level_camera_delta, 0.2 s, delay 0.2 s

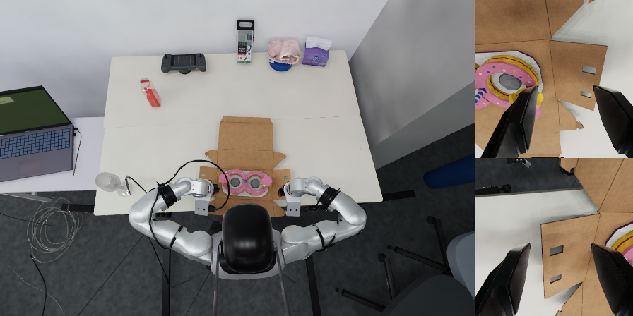R 199 951 157, 1 100 0, -100 1 4, 53. L -108 917 171, 3 99 15, -99 2 12, 52. Camera 1016, 0 95 31, 100 0 0

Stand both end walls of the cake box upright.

R500500500500500500499 L478522500487494502501
